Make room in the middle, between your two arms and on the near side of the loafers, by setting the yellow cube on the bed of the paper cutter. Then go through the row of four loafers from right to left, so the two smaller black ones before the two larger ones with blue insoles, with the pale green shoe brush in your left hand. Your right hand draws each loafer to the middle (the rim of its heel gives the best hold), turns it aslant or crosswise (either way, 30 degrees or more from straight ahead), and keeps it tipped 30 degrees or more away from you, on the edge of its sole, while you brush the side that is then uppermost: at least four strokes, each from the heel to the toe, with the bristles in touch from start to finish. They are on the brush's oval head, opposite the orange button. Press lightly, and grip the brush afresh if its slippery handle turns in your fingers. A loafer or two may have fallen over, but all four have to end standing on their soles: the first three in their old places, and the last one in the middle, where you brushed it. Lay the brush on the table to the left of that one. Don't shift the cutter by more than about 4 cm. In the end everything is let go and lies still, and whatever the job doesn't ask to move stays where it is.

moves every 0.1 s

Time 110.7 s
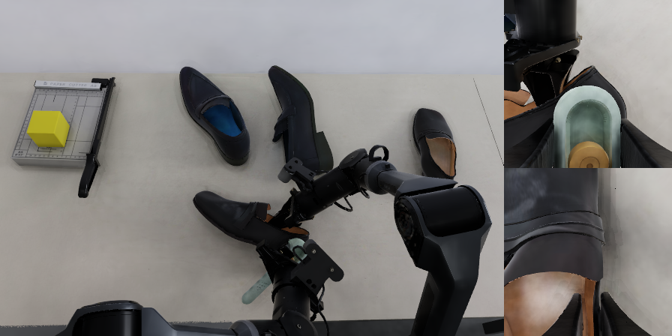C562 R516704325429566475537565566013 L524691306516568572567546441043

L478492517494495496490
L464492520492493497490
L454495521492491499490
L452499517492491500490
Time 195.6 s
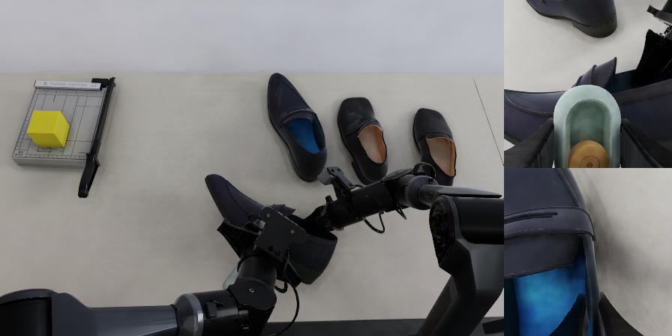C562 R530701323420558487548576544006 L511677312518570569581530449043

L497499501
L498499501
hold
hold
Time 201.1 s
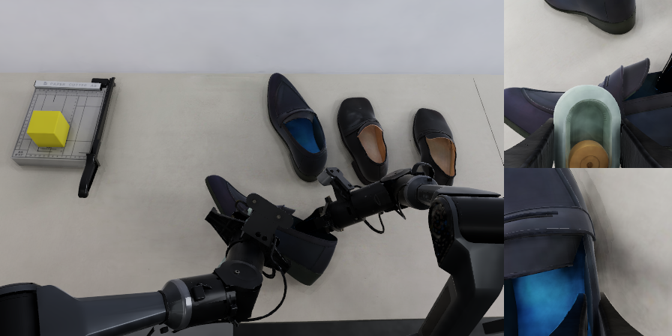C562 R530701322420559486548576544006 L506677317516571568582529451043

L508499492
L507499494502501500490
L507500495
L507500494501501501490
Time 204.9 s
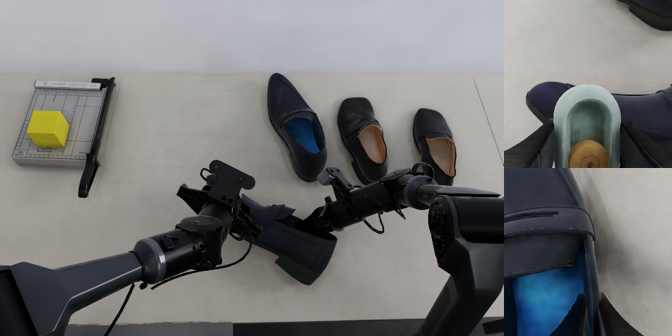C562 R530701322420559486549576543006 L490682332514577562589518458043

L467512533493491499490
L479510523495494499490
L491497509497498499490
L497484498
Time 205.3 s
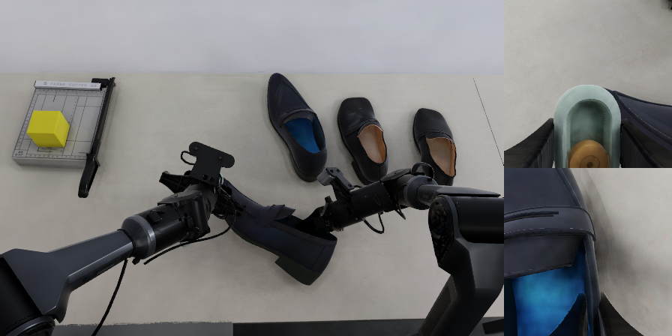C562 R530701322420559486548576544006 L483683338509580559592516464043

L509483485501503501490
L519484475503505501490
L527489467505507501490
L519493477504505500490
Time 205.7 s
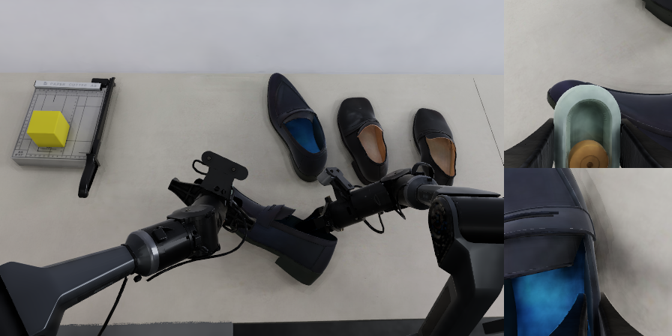C562 R530701322420559486548576544006 L489679331511578561589520458043

L518497478504505501490
L521499477504505502490
L527501472505507503490
L520502480503505502490
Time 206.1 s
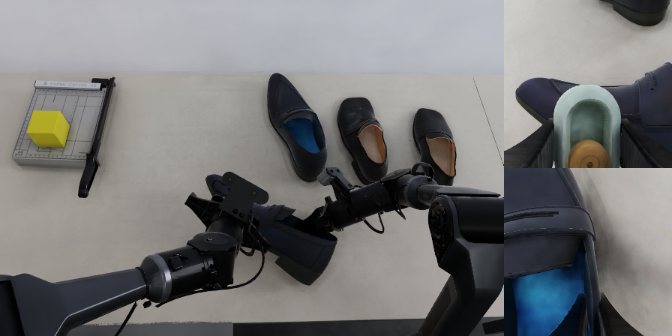C562 R530701322421559486548576544006 L497679323514576564585524453043

L522501483505505501490
L527500483507505501490
L535499479509506501490
L525499485506505500490
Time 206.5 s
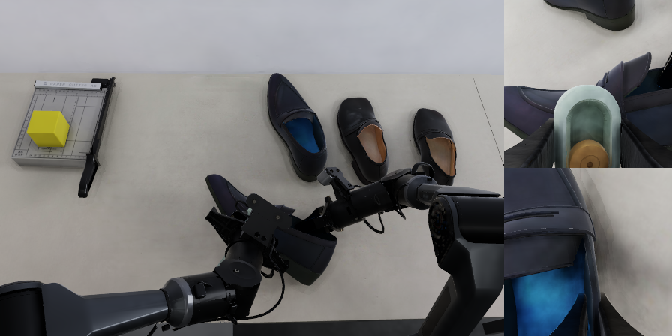C562 R530701322421559486548576544006 L505679318516572568581529450043

L525499486507505500490
L528499486508505500490
L535499482510506501490
L525499486507505500490
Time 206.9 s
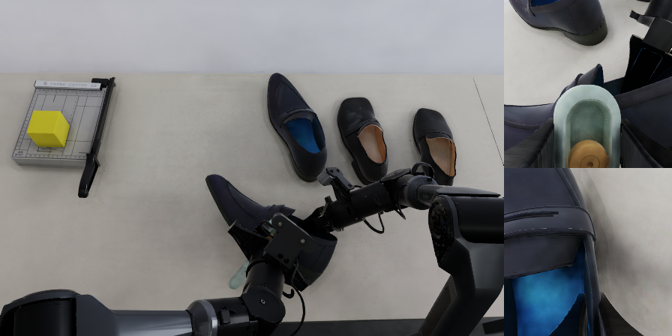C562 R530701322421559486548576544006 L516680312522565573577535446043

L523502485505504501490
L525505483505504503490
L531508479506505504490
L522506484504504503490
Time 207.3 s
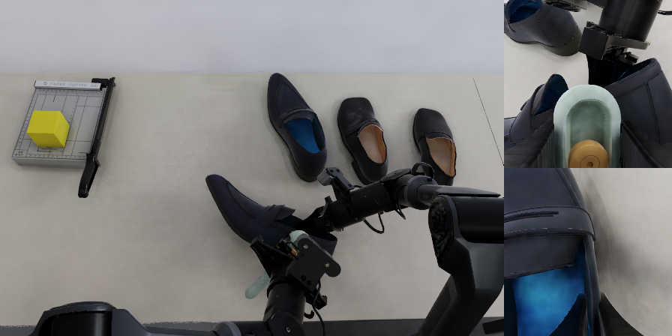C562 R530701322421559486548576544006 L526682306524562575572540444043

L521510486503504504490
L523514486503504505490
L527519485504505507490
L518519493502504506490
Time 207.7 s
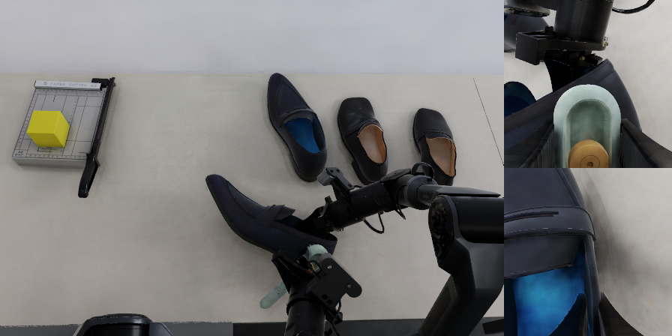C562 R530701322421559486548576544006 L534687301525561575567545441043

L508516504501503503490
L491500517500500497490
L480488524499498493490
L469486532497494492490
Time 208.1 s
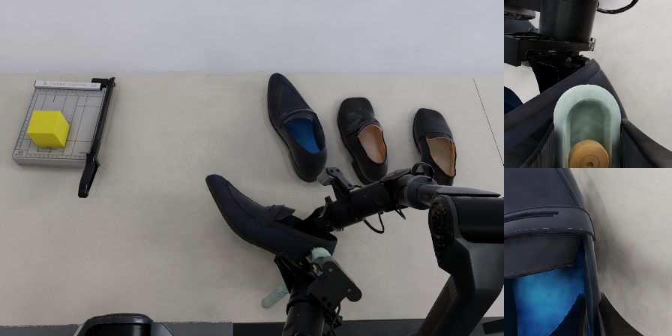C562 R530701322421559486548576544006 L535688301530561574565544438043

L461485538497490494490
L456491539496489497490
L455496536495489499490
L452500530493489500490
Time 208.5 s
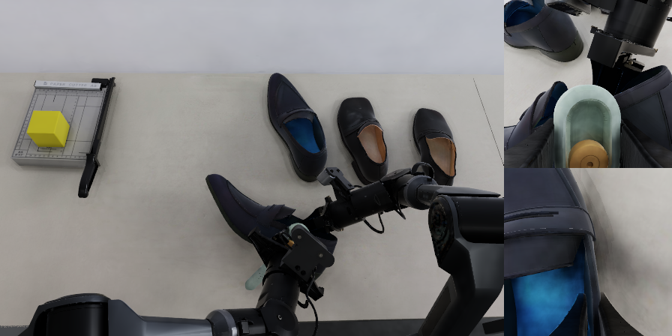C562 R530701322421559486549576544006 L523682312527562574574535443043

L450503525490490501490
L450505522488490501490
L452507521488490501490
L452509522488490501490
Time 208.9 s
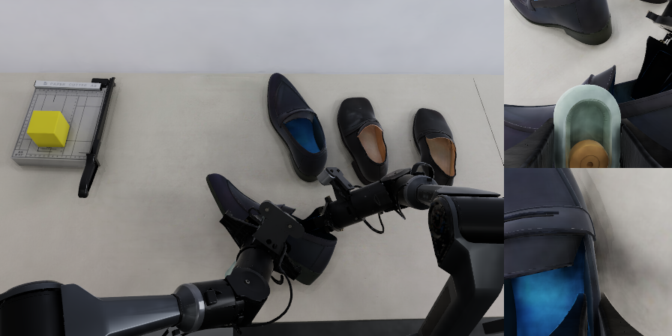C562 R530701322420559486549576543006 L510681318523569569580527446043

L447511525488489502490
L451510526489489501490
L455510526490490501490
L460508529492491499490
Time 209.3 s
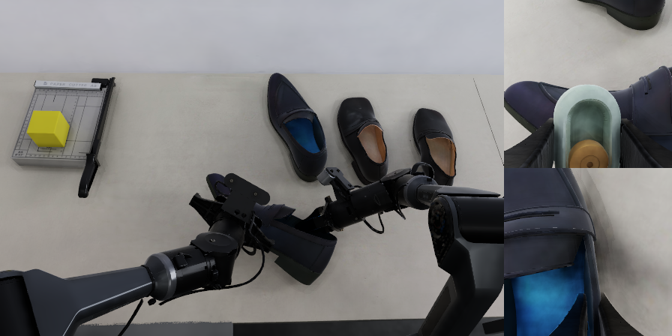C562 R530701322420559486549576543006 L497682327517575564586520454043

L462507532493491499490
L473507522495494499490
L475510522495494500490
L476512524494494499490
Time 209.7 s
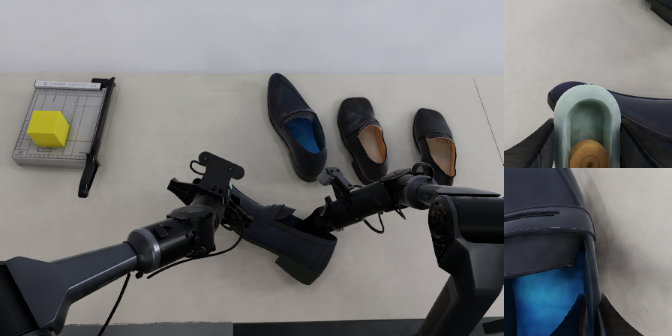C562 R530701322420559486548576544006 L486683335511578562590518461043

L484510519495496499490
L490497508496497499490
L496484498498499500490
L509484486501503501490
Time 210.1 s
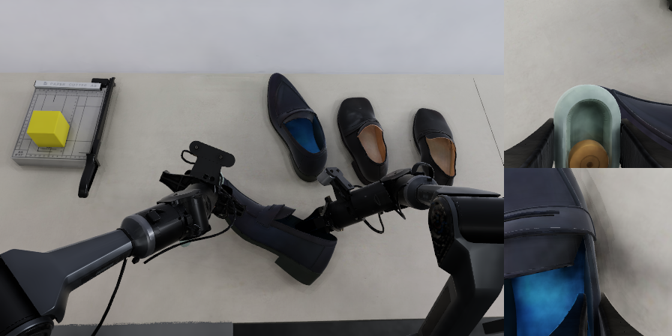C562 R530701322420559486548576544006 L483682338509580559592517463043

L521485477504505501490
L524490477505506500490
L527493475506506500490
L526494473506506501490
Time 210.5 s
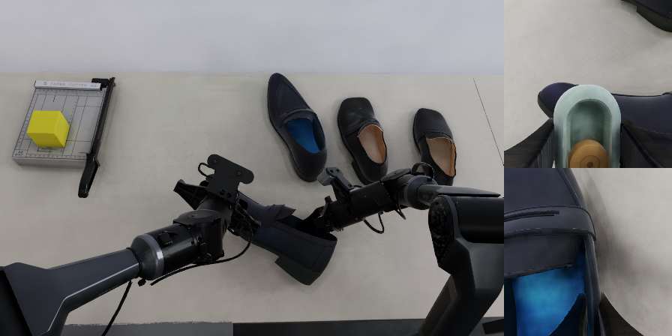C562 R530701322421559486548576544006 L492679330512577563588521458043

L522495476505505501490
L522496476505506502490
L522497477505505502490
L521498477505505502490
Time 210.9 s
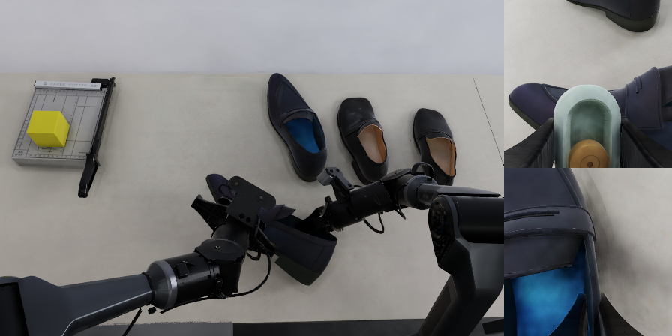C562 R530701322421559486548576544006 L500678322515573566584525453043

L515498486503503501490
L513498489503503501490
L511498490503502501490
L511498490503502501490
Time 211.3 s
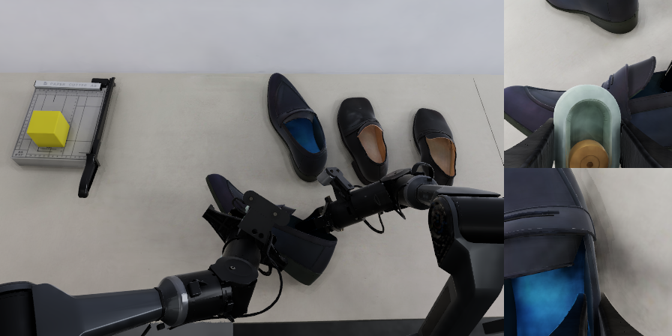C562 R530701322421559486548576544006 L504677318516572568582528450043

L510498491
L508498493502502500490
L507498494
L507499494
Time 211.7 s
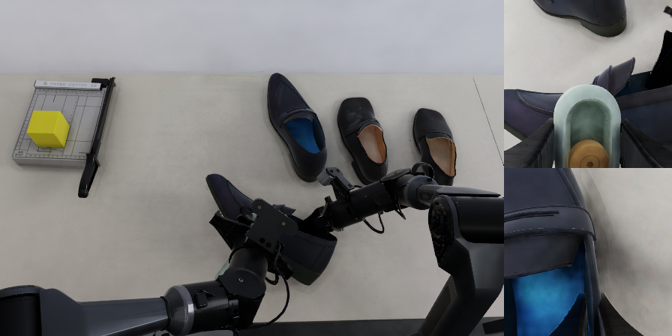C562 R530701322421559486548576544006 L508677315518570569581530449043

L507499494501501501490
L506499495
L504499497
hold
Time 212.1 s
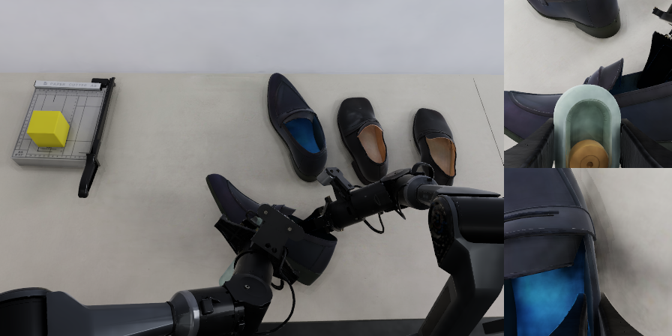C562 R530701322421559486548576544006 L509677314518570570580531448043

hold
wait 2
L512504492503503501490
L525507485506506502490
L532508481507508502490
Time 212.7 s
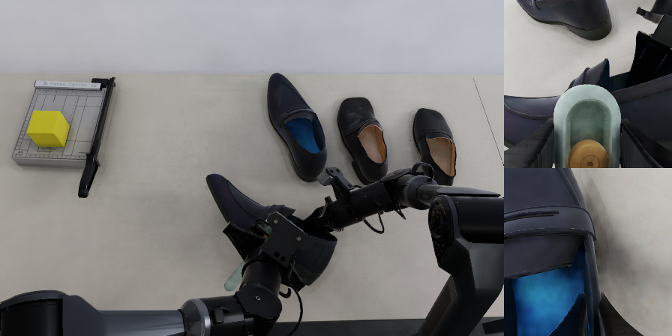C562 R530701322421559486548576544006 L513678312519568571578533447043

L535508480507508502490
L535507480507508502490
L533507481507507502490
L532512484507507504490
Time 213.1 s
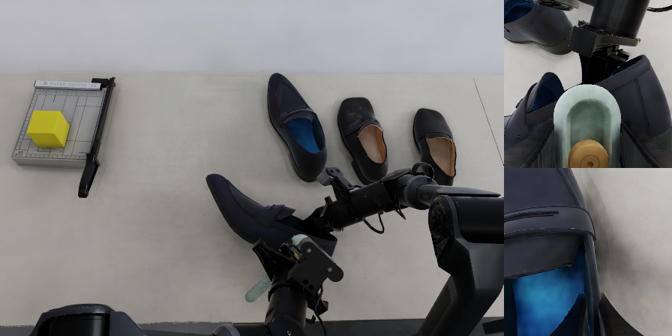C562 R530701322421559486548576544006 L526682304525563574570541442043

L531517486506506505490
L528519489505506506490
L517517498503504504490
L506515506501502502490
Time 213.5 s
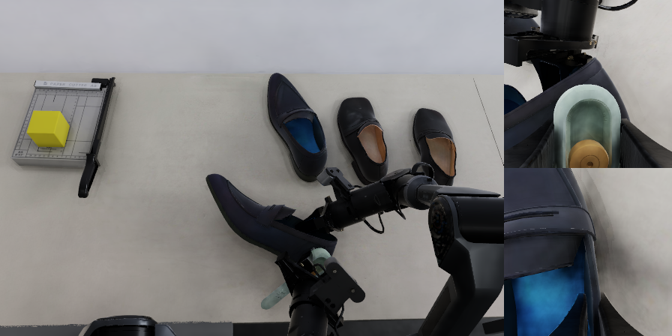C562 R530701322421559486548576544006 L535688300526561575565546440043

L491500516500499497490
L480489523498497492490
L470487531497495492490
L462486538497491493490
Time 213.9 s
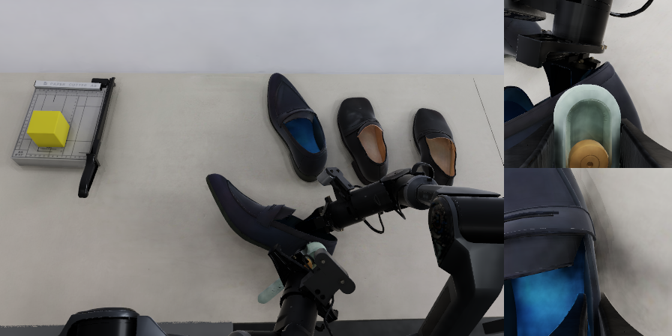C562 R530701322421559486548576544006 L531686304531561573567540438043

L457490539496489497490
L455495536495489499490
L452500531493489501490
L451503524490490501490
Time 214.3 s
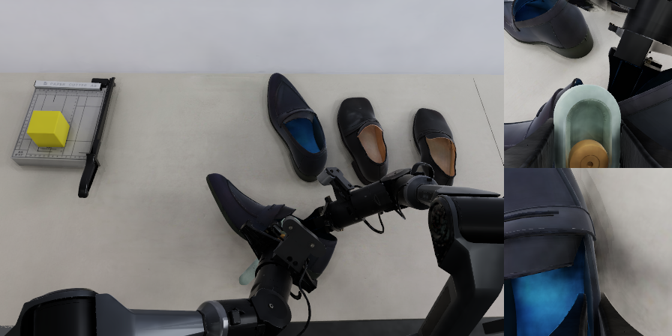C562 R530702322421559486549576543006 L521682313527563573575535443043

L451505521488491501490
L452507521488491501490
L453508522488491501490
L447511526489489502490
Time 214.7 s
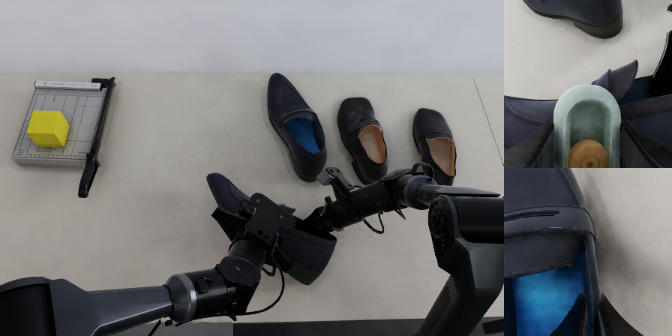C562 R530701322420559486549576543006 L506681320521571567581526447043

L451509527490489501490
L455509527490490500490
L460509529491491499490
L463510532492491499490
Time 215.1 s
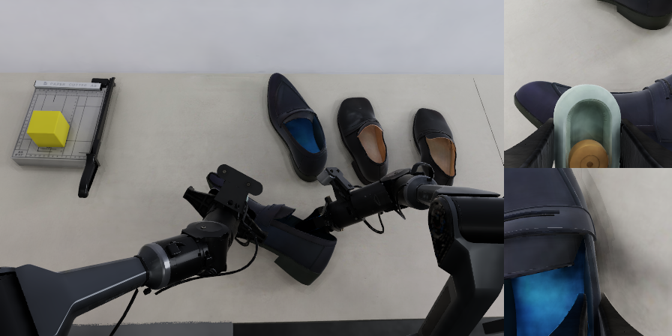C562 R530701322420559486549576543006 L494682330516577562587519454043

L474509521495494500490
L476509523495494500490
L476511526494493499490
L481510521495495499490
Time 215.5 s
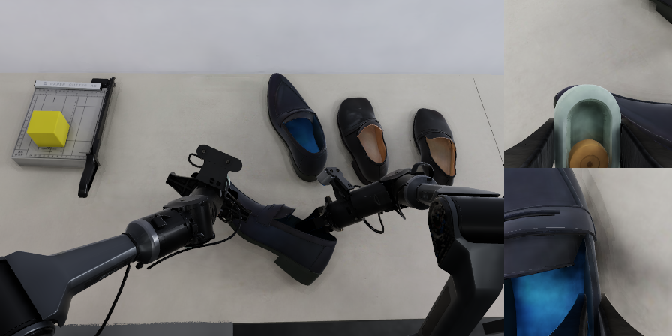C562 R530701322420559486549576543006 L485683338511579560591517461043

L488498509497498500490
L495485498
L507484484501503501490
L518485474504505500490
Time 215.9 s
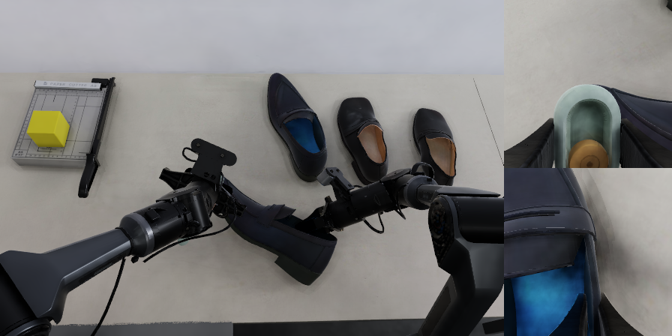C562 R530701322421559486548576544006 L484681337509581559590518461043

L526489467505507500490
L518493477504505500490
L517497478504505501490
L520499476504505502490
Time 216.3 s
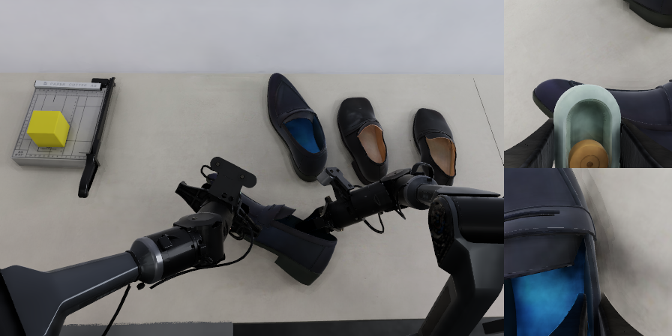C562 R530701322421559486548576544006 L492679329513578562587521455043

L526501470505507503490
L519502479504505502490
L521502483505505501490
L526500483507505501490
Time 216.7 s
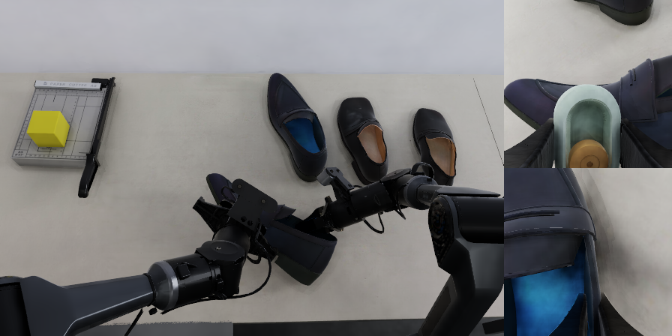C562 R530701322421559486548576544006 L501679321515575565583526450043

L533499479509506501490
L525498485507505500490
L525498486507505500490
L528499485508505500490
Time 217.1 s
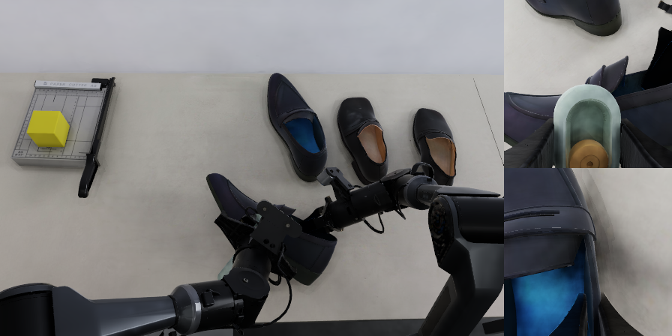C562 R530701322421559486548576544006 L510679315519569570578532447043

L534499481510507500490
L537502477509508501490
L535505477508507502490
L534507476507506503490
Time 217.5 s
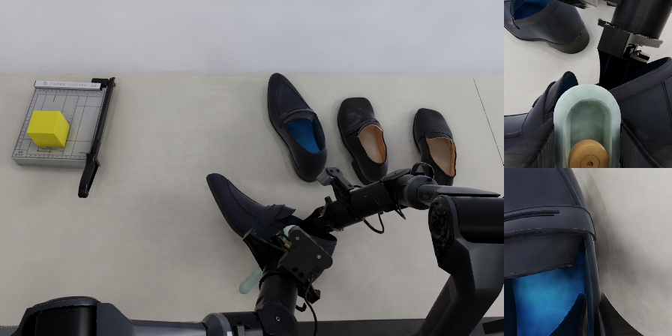C562 R530701322421559486548576544006 L523681308524563574572539443043

L521505485504504502490
L520509487503504503490
L523514486503504505490
L527519484504504507490
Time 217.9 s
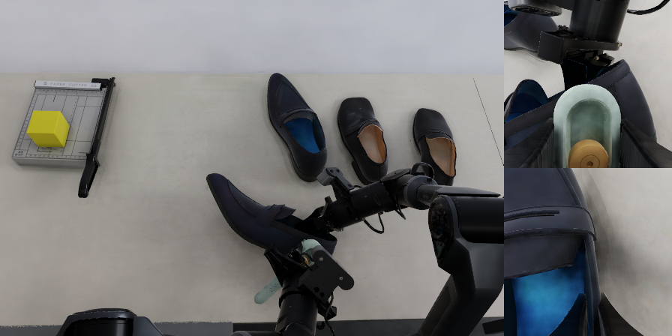C562 R530701322421559486548576544006 L531685302526561575568543441043

L519518492503504506490
L507516504501503503490
L490500517500499497490
L479488525499497492490
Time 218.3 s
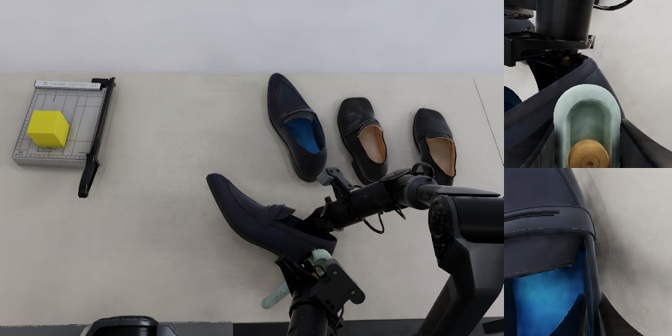C562 R530701322421559486548576544006 L535689300527561575564546439043

L469486532497494492490
L461485539497491494490
L456490540496489497490
L455495537495489499490
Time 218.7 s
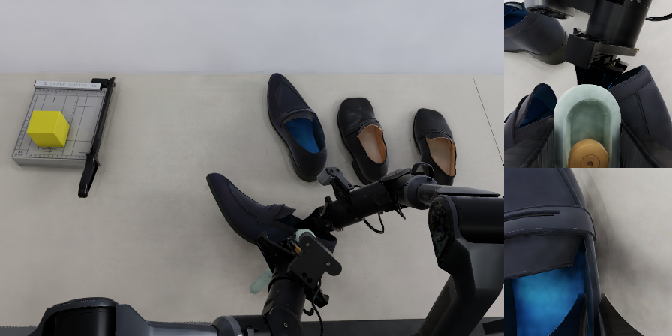C562 R530702322421559486549576544006 L527683308530561573571537440043

L452500531493489500490
L450503525490490501490
L451505522489491501490
L452507522488491501490
